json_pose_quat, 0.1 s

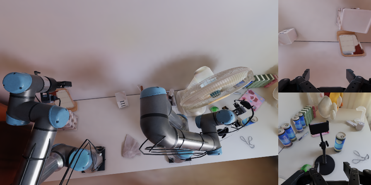R 162 -687 198, 18 -65 -74, -96 -27 0, 62. L 377 366 437, 49 0 -87, -2 100 -1, 88. Camera -83 -45 1099, 49 -3 -87, -10 -99 -2
{"right": {"position": [0.162, -0.687, 0.198], "rotation": [0.218, 0.743, -0.562, 0.290], "gripper": 0.062}, "left": {"position": [0.377, 0.366, 0.437], "rotation": [0.255, -0.010, 0.967, -0.002], "gripper": 0.088}}

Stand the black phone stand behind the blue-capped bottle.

{"right": {"position": [0.177, -0.694, 0.185], "rotation": [0.216, 0.758, -0.532, 0.308]}}
